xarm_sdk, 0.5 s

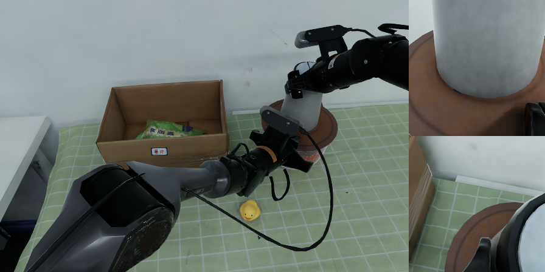R 539 -169 228, 66 17 -73, 24 -97 -1, 75. L 466 -145 127, 66 -65 -37, -70 -71 -1, 0. Camera 17 39 636, 68 3 -73, -1 -100 -5
right.set_servo_cartesian([539.5, -168.5, 228.2, -179.3, -42.9, 13.4])
right.set_gripper_position(637)
left.set_servo_cartesian([465.9, -145.5, 127.4, -179.1, -68.1, -45.3])
left.set_gripper_position(0)

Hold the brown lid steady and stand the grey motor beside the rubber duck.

right.set_servo_cartesian([536.5, -165.9, 297.5, -179.3, -42.8, 13.4])
right.set_gripper_position(288)
left.set_servo_cartesian([461.0, -137.8, 138.3, -179.5, -67.1, -44.7])
